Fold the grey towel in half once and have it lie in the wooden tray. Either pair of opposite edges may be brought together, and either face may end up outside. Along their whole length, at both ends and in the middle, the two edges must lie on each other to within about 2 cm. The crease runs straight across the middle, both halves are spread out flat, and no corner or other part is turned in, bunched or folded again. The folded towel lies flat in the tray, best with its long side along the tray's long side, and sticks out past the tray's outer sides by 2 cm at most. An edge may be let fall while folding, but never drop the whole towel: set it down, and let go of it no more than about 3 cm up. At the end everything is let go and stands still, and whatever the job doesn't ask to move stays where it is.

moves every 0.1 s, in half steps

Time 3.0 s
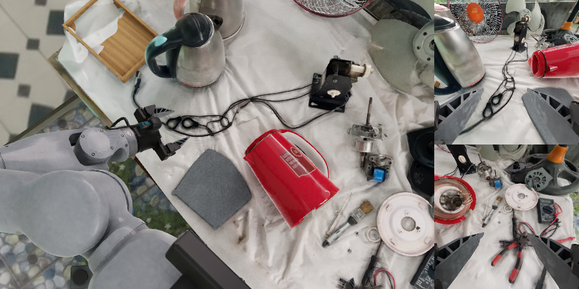C575 R585756231530580552587499451079e568645146 L474759331569558544553501415079e380666277

L503502500499498498500e500502500
L507506502496494498500e504512502
L515514503490486498500e505522503
L524522501485480494500e509536505
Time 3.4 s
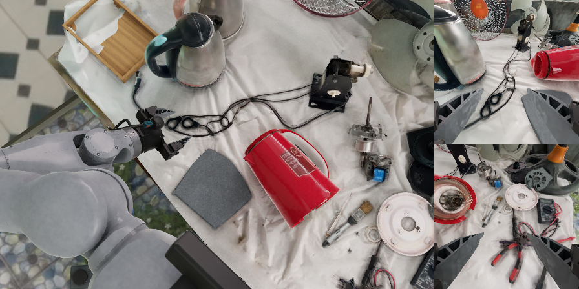C575 R585756231530580552587499451079e568645146 L476761331566560546559496419079e381669278

L536528497479478494500e515546509
L545536489475476495500e520554512
L556540477471476496500e527560517
L566544461466480499500e532562523
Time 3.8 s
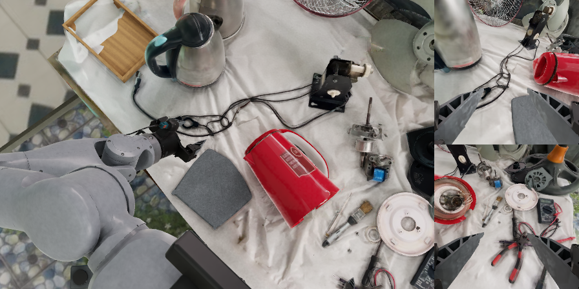C575 R585756231530580552587499451079e568645146 L484770327559568544572480434079e385680281

L575542449464486501500e540562530
L581538434463492502500e545560536
L582534420464500506500e551556541
L579526410465508511500e556552547
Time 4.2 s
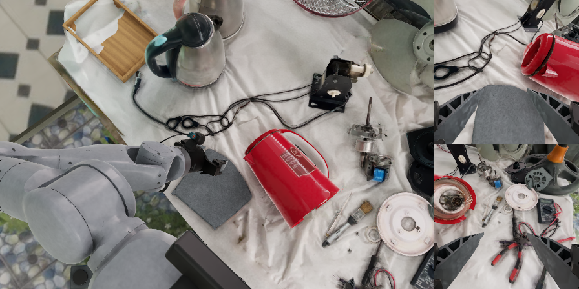C575 R585756231530580552587499451079e568645146 L498779311553581526577467445079e394691288

L571520406467514514500e560546549
L559512408473518517500e562538550
L544506412477524519500e561528553
L531500421481528518500e559518553
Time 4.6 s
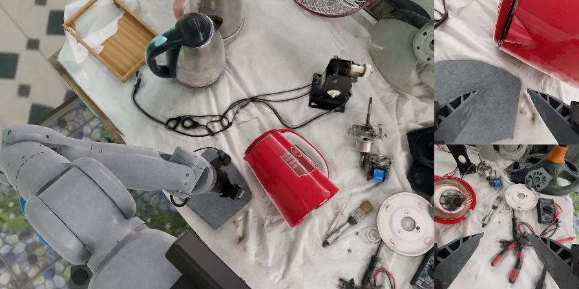C575 R585756231530580552587499451079e568645146 L507782292542591501574466442079e406698298

L517498435487528519500e555512548
L505496447492526519500e551506544
L498496460495524517500e544502539
L494496471497522513500e535498531
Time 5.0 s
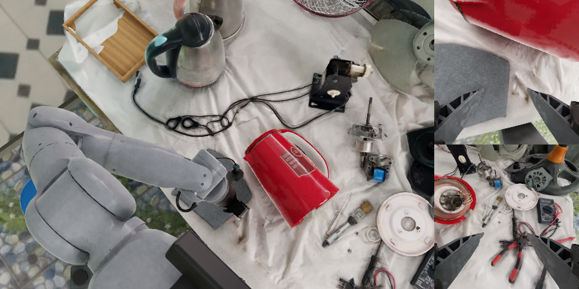C575 R585756231530580552587499451079e568645146 L507782281528595488567472431079e415699306

L493496485499516511500e526498523
L496498493499508506500e517498515
Le508498506
hold
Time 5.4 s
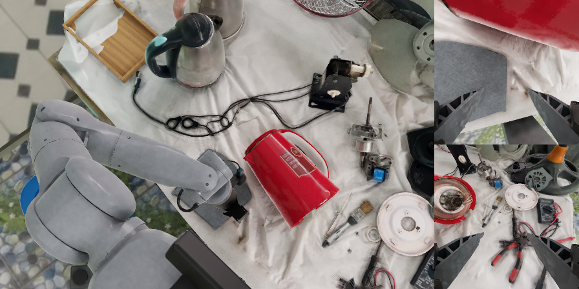C575 R585756231530580552587499451079e568645146 L507781279524596486564474428079e418699309

hold
hold
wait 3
L500508497503502503460
L503514495505504506460
